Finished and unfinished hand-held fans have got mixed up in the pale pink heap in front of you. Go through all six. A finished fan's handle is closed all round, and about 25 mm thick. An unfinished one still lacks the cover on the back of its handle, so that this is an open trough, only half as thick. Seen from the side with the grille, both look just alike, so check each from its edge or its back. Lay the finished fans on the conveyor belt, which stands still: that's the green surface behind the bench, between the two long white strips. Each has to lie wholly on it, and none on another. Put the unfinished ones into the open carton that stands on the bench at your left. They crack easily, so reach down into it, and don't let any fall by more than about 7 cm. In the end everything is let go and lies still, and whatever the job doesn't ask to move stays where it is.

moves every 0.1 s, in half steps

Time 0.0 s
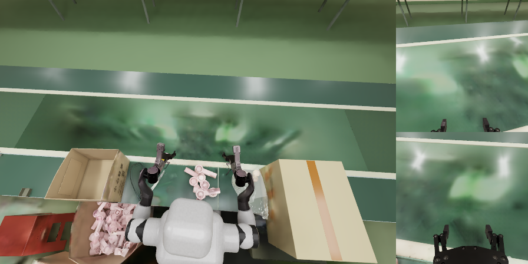C564 R561783344492560580600502508071e576773219 L453782349521559578597497477071e419774227

R488504527496494502500 L525502499497510503500
R475506553492488500500 L551502501495522506500
R471502571492484500500 L564502501493528507500
R471500571493484502500 L562500503493526507500
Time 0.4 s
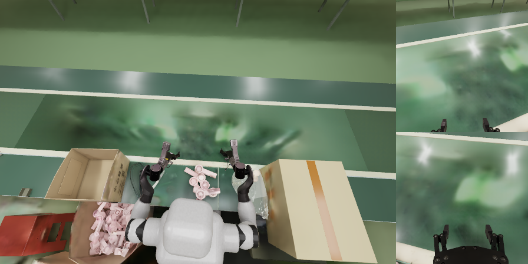C564 R556785354485564575599504517071e579772232 L463783348529563572593499463071e416773234

R473502571492486500500 L562500503492526509500
R471502571492484500500e532466592 L565500503493528507500e455472573
R471500571490484502500e537458590 L560500503495526509500
R480502572491486498500 L557502503493526510500
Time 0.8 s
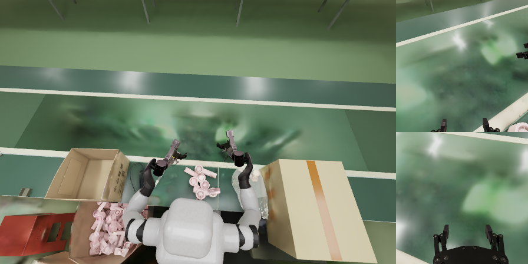C564 R550787367476569568596507527071e584766250 L476783348540568562584500446071e409768247

R476502573490486499500 L559500500493528510500e458450584
R475502572492484500500 L555500502493530510500
R480500572487480499500 L552498496492530512500
R487502567481476497500 L550496489492530512500
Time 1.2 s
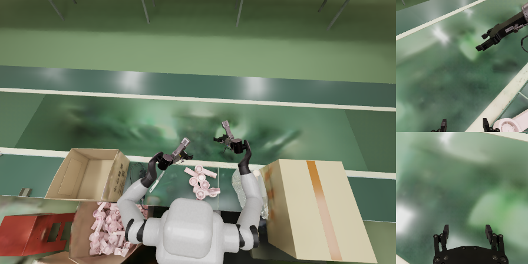C564 R544789380466575557591512539071e586754267 L488784346547574548571500430071e403758263

R512494546478474494500e531388591 L540494485495532514500
R532492521477474490500e533384574 L536494479493532513500
R559492492478476485500 L524492473495532512500
R564490469480478487500 L518490468495532512500
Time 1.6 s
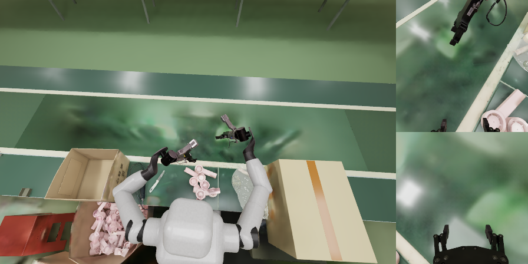C564 R549789380460585536583516554071e592735280 L496783340551580532552501415071e399745275

R566492457481482488500 L505488462495530514500
R562492453484486488500 L498486455495530514500e475418536
R557492452485486489500 L488486451496530513500e467414524
R557494449484484491500 L477484451499528513500
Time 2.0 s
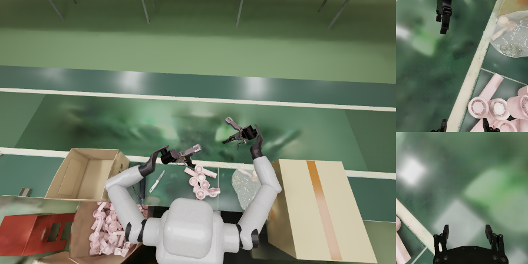C564 R560788370463591520577518562071e599725279 L495780330549585517533500405071e395732280

R557494449484484491500 L472484450498524511500
R559494451484486488500 L471484449499520510500
R552494455485486489500 L471486455500518508500
R544494464488488492500e515452498 L476490461499514507500e477446493
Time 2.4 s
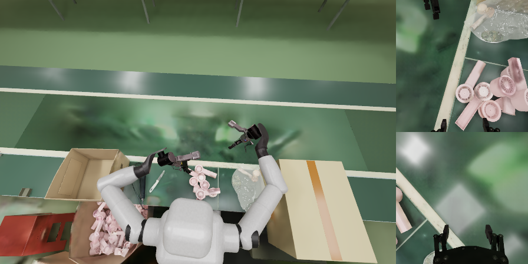C564 R569787360467594505571521567071e602718278 L490778320546588509519500402071e390723279

R538494470490492493500e513456498 L479492470499510504500e480450495
R530494485495496493500 L485494486502506504500
R519496488497496497500 L488496486500506503500
R518498484496494496500 L489496485500506503500
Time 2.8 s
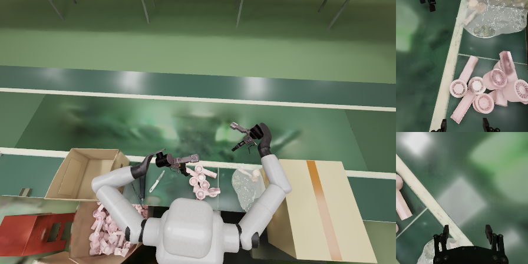C564 R574786355469595500569522569071e604712278 L487777316544590506514500401071e387716279

R519498485496496496500e501472501 L489496485500506503500
R514498488497496497500e501468501 L491496486e494470500
R518498489497496494500 L492496488500504503500e494468500
R515496489497496497500 L490496493
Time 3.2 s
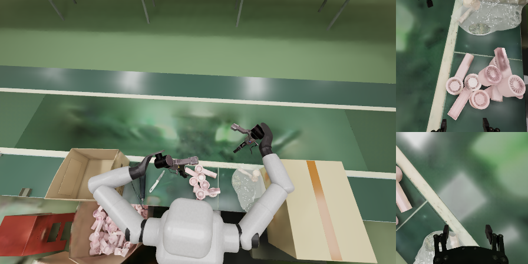C564 R577786353471596496568523570071e604708278 L486776313543590505511500401071e386713278

R512498490496496499500 L493496490500504503500
R514498491 L493498490499504501500
R508498497e497476503 L495498493
Re497478503 Le499482501
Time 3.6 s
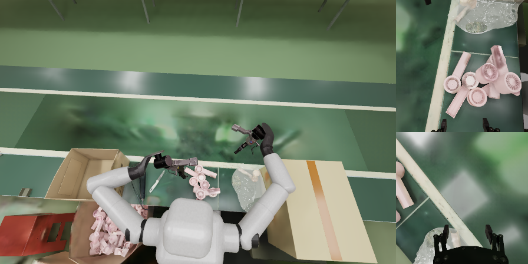C564 R578786351471595494567525570071e605706278 L485775311542590503509500400071e385711277

R507498501 Le500484503
L497500503
hold
hold
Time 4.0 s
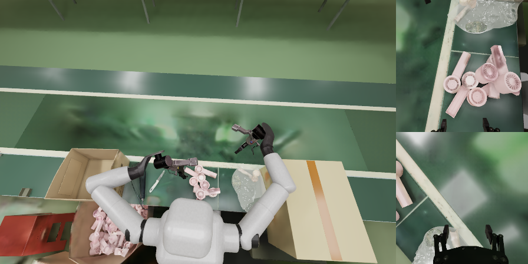C564 R579786351471596494567524570071e604705278 L485775311542591504509500400071e385709277

hold
hold
L523516502500508506487
L545532504502516510487
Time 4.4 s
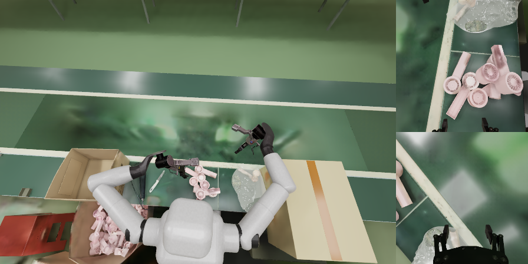C564 R579786351472596494567524571071e604705278 L488777312540591503505501400063e388710281

L557542500500522511491
L555542502500520511500
L557542503500520511500
L557540503500520511500e582480556
